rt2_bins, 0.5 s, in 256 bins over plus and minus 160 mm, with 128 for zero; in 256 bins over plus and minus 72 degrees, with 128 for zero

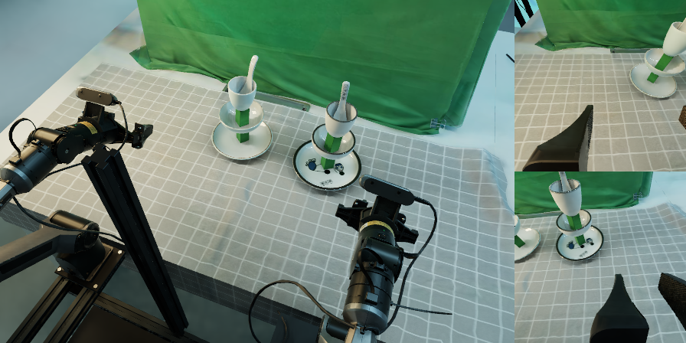R 232 -284 217, 81 4 -58, 1 -100 -6, 43. L 245 293 223, 85 -1 -52, -1 -100 1, 99. Camera -255 -230 875, 58 23 -78, 38 -92 0

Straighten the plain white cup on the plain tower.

1 128 128 128 128 128 128 142 128 128 128 128 128 128 1
